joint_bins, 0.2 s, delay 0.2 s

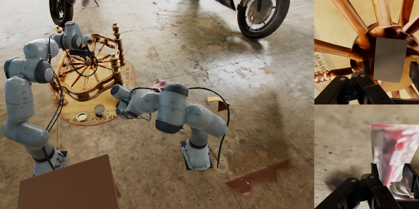R joints 134 39 -74 -133 13 131 105, 312 -123 110, 29 -40 -87, 81 59 0, 37. L joints -25 26 10 -87 -6 124 3, 711 264 272, 20 -5 -98, 27 96 0, 54. Camera -590 -155 1175, 65 -6 -75, -9 -100 0

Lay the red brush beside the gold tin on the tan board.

126 125 132 126 121 145 110 0 128 126 128 130 129 124 128 162
